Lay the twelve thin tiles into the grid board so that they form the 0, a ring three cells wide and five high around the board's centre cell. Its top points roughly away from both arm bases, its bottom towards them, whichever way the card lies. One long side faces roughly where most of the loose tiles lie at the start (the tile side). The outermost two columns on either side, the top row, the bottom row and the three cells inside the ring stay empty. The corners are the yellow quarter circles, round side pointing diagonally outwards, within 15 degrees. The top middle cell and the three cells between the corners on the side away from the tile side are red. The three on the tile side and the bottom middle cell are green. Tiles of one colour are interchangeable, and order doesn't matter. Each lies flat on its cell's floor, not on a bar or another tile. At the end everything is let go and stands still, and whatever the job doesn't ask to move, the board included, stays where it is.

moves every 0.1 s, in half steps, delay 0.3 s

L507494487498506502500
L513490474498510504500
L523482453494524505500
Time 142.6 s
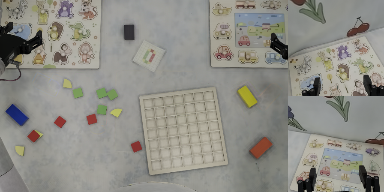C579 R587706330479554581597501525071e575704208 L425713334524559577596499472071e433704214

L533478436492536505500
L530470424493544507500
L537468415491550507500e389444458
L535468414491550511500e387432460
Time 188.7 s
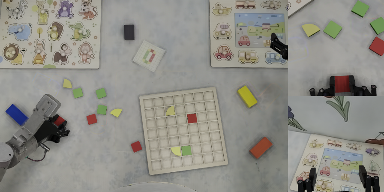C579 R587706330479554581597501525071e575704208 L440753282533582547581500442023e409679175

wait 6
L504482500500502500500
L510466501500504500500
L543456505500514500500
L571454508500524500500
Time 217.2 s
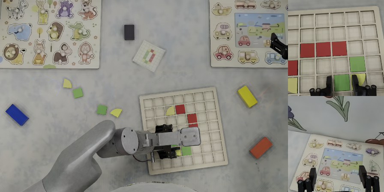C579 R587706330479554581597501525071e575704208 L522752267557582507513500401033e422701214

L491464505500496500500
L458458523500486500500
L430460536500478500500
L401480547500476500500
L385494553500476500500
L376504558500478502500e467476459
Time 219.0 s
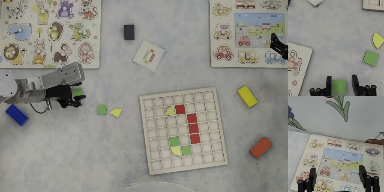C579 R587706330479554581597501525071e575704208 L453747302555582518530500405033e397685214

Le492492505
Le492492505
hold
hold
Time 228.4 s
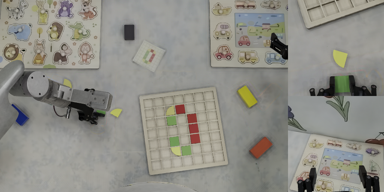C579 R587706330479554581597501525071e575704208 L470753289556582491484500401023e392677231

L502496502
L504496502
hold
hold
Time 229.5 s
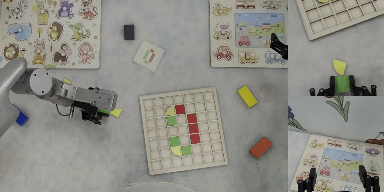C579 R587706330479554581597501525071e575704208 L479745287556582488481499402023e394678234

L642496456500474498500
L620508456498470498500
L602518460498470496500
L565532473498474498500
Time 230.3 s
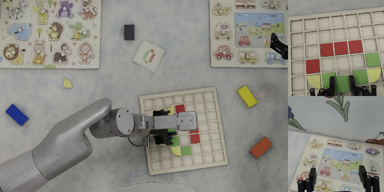C579 R587706330479554581597501525071e575704208 L521749276557582507511501401023e415696231

L502504496
hold
hold
hold
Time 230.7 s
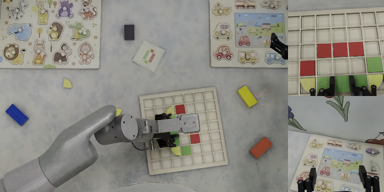C579 R587706330479554581597501525071e575704208 L521751275557582508514500401023e418698227

hold
L500500500500500500511
L500500500500500500511
L500500500500500500508
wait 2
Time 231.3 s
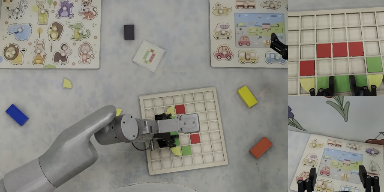C579 R587706330479554581597501525071e575704208 L521752275557582508514500401032e418698227

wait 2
L492480503
L487460506500498498500
L451458526502494498500
L416464538502490496500
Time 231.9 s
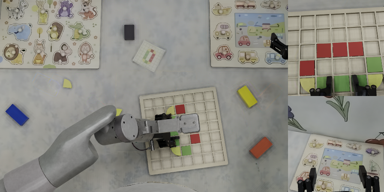C579 R587706330479554581597501525071e575704208 L521750274557582507514499401033e416698227

L381484552502480496500
L368496557502474496500
L360504558502462498500
L360502558502452498500e474476408
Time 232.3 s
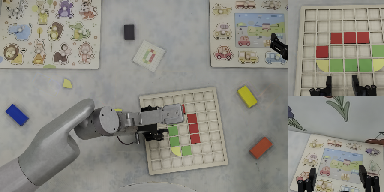C579 R587706330479554581597501525071e575704208 L507743282559579512521500402033e408693222

L369504551502442496500e501490399
L379504548502434496500
L394504538502432496500
L403502535502432496500
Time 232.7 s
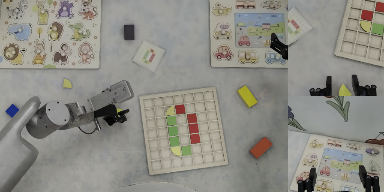C579 R587706330479554581597501525071e575704208 L479743295554577533552501415033e402688207

L413502532502434496500
L417500533502434498500
L433506528502442498500
L448510522504452496500
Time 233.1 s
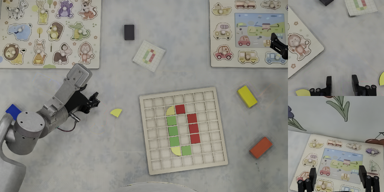C579 R587706330479554581597501525071e575704208 L460743302536576554583501444033e411691192

L465520514502466498500
L481522508500474498500
L491518505500486500500
L496514504502494500500
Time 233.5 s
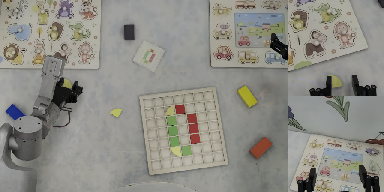C579 R587706330479554581597501525071e575704208 L445746308512574566598500482033e429697186

L498508502
hold
hold
hold
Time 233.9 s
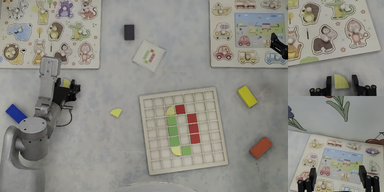C579 R587706330479554581597501525071e575704208 L444749309508574567599500489033e434698186

L500512500
L500526498
L500526498
L500518498
L500508500
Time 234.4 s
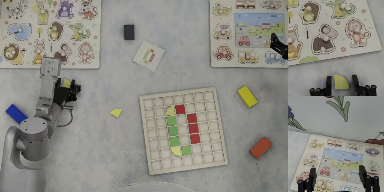C579 R587706330479554581597501525071e575704208 L444750309507574567599500489033e434698186

L500506500
hold
hold
L500502500498498500486
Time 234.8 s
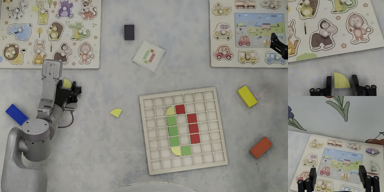C579 R587706330479554581597501525071e575704208 L444753309507574567599500489033e434698186

L500502500498498500486
L500502500500500500491
hold
hold
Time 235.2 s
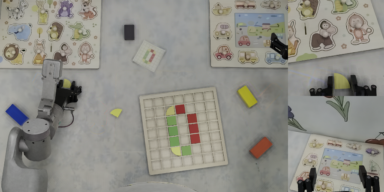C579 R587706330479554581597501525071e575704208 L444753309507574567599500490023e435698186

hold
L500494498498500500507
L500488498
L500488502
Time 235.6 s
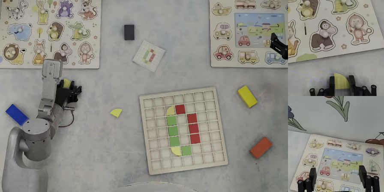C579 R587706330479554581597501525071e575704208 L444753309507574567599500489023e435698186

L500492504
L500496504
L500496504
L500496504
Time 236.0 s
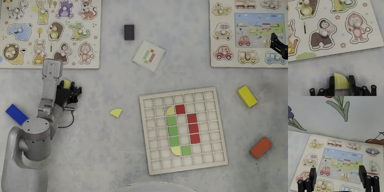C579 R587706330479554581597501525071e575704208 L444753308507575566599500489023e435698186

L498496504
L498496504
L500496502
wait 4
L504482498500504500500
L509464495500508500500
L540456479500520500500
L569458466500532500500
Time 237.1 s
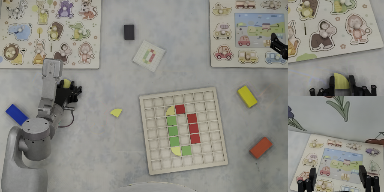C579 R587706330479554581597501525071e575704208 L444752308507575566599500489023e434698186

L599478449500540500500
L612494441500544500500
L621504434498546500500
L618504436498546500500
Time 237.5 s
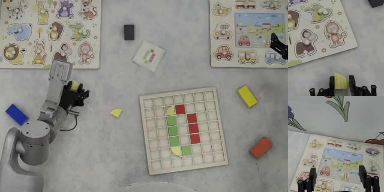C579 R587706330479554581597501525071e575704208 L457743303520574564595501469023e427695184

L622502436500546500500
L620500440500546500500
L622498440500546498500
L618498442500546500500
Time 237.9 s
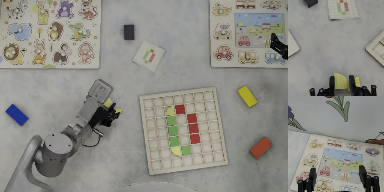C579 R587706330479554581597501525071e575704208 L478743292537574555583500444023e420692184

L618502438500546500500
L618500440500546500500e517528560
L618500440500546500500e527532565
L620498442500546500500
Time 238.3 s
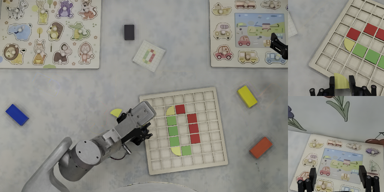C579 R587706330479554581597501525071e575704208 L506743278555574538557500418023e417695195

L601512452502540500500
L582522463502534500500
L550534476500524502500
L531534488500516500500
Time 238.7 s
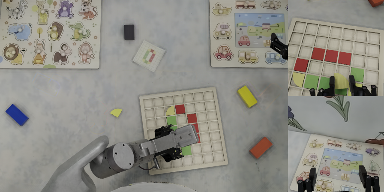C579 R587706330479554581597501525071e575704208 L529744266565574519529500404023e421700207

L511528495500508500500
L506518495
L502510498
L502504498
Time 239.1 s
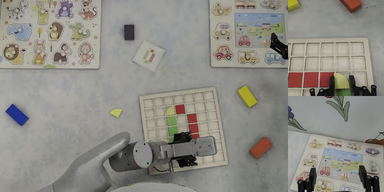C579 R587706330479554581597501525071e575704208 L536750263566574511516500401023e424702214

hold
hold
hold
L502502498
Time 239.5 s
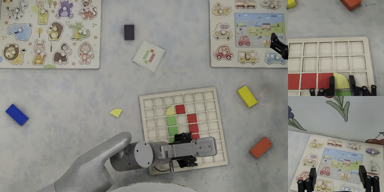C579 R587706330479554581597501525071e575704208 L536752262566574511516500401023e425702215

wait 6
L500500498500502500514
L500500498500502500510
L498500500500500500506
hold
hold
hold
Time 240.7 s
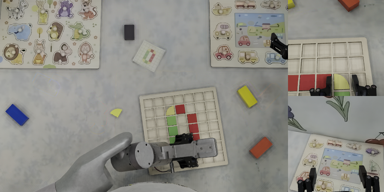C579 R587706330479554581597501525071e575704208 L537751262566574510515500401034e425702215

L496482502
L491464505500498502500
L462458520500492504500
L433458534500488504500
L404478545499484506500
L391494550499482506500
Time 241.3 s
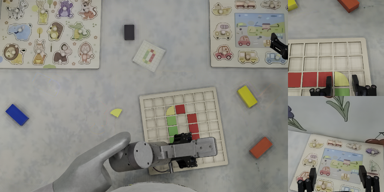C579 R587706330479554581597501525071e575704208 L533746263565575512518500402034e422701215

L381502554497482506500
L383500551497482506500
L381500554499482508500e458470470
L383502551499482506500e465472472
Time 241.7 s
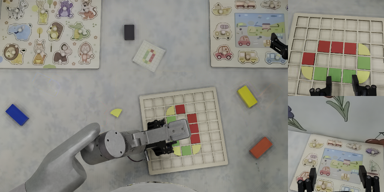C579 R587706330479554581597501525071e575704208 L512743273560578518529499404034e412696212

L398506546499484506500
L414512538497486506500
L444520522496490504500
L463528514498492502500
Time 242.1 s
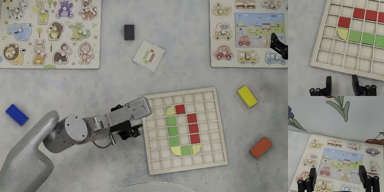C579 R587706330479554581597501525071e575704208 L492743283555580524540500408034e404691208

L485526506
L492518503
L500508500
hold
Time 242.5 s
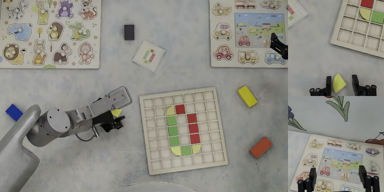C579 R587706330479554581597501525071e575704208 L481748288551582526546500411034e402688206

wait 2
L500512498
L500526498
L498526498
L500518498
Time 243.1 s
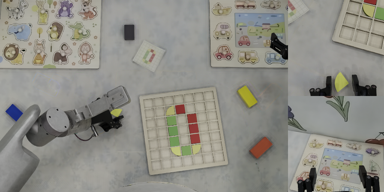C579 R587706330479554581597501525071e575704208 L481749288551582526546500411034e402689206

L500510500
L500506500
hold
hold
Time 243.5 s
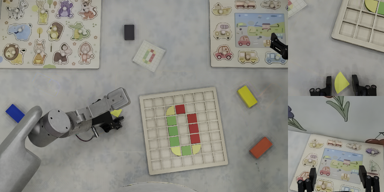C579 R587706330479554581597501525071e575704208 L481754288551582526546500411034e403689206

L498502500500500502486
L498502500500500502486
L500502498500500500491
hold
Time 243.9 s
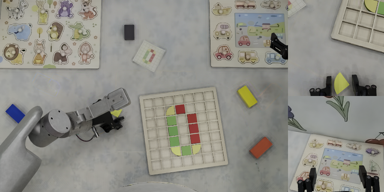C579 R587706330479554581597501525071e575704208 L481754288551582526546500411031e403689205

hold
hold
L500494500500500500507
L500488500
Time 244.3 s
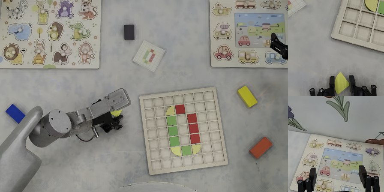C579 R587706330479554581597501525071e575704208 L481754288551582527546500411023e403689205

L502488500
L502492500
hold
hold
hold
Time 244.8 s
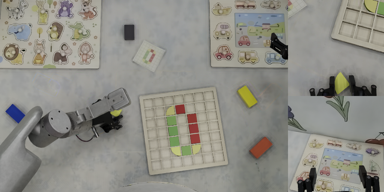C579 R587706330479554581597501525071e575704208 L481753288551582526546500411023e403689205

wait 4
L504484502500504500500
L508468501500508500500
L539456506502520500500
L567454507500532500500
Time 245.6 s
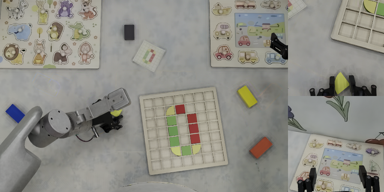C579 R587706330479554581597501525071e575704208 L481751287551582525545500411023e402689208

L592468512502546500500
L602486517504552500500
L610496514504554500500
L610496516502554500500
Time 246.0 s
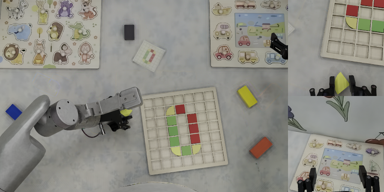C579 R587706330479554581597501525071e575704208 L493744287556582513524499403023e404690220

L610496516502554502500
L611496518504554502500
L596510513502544500500
L578524511502534500500e573476576
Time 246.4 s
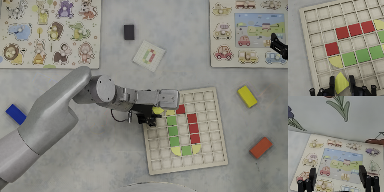C579 R587706330479554581597501525071e575704208 L512744288557582493490499401023e414692241

L549534507502524502500e548474555
L527534509502518502500
L511526505500508502500
L504516502
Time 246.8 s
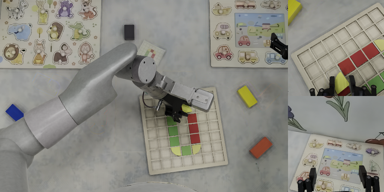C579 R587706330479554581597501525071e575704208 L531748289553582476459500409023e431689259

L502508502e497488512
L502504502e495488513
L497502506
L498500504
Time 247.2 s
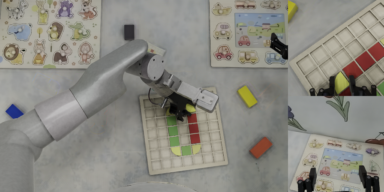C579 R587706330479554581597501525071e575704208 L533751289552581474456499410023e434688262

hold
hold
hold
L500500502500500500514
